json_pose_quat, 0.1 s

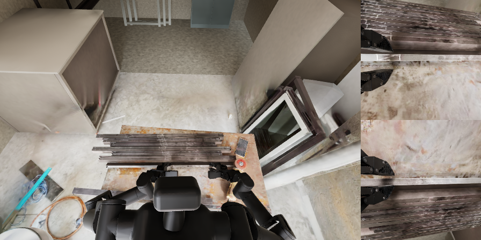R 441 -239 34, 53 37 -77, 81 4 58, 21. L 415 58 35, 54 -32 -78, -83 -3 -56, 39. Camera -85 -14 1231, 62 1 -79, 3 -100 2
{"right": {"position": [0.441, -0.239, 0.034], "rotation": [0.088, 0.611, 0.714, 0.331], "gripper": 0.021}, "left": {"position": [0.415, 0.058, 0.035], "rotation": [0.093, -0.642, 0.691, -0.321], "gripper": 0.039}}

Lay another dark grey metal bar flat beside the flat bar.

{"right": {"gripper": 0.004}, "left": {"position": [0.423, 0.059, 0.034], "rotation": [0.099, -0.642, 0.687, -0.325], "gripper": 0.024}}
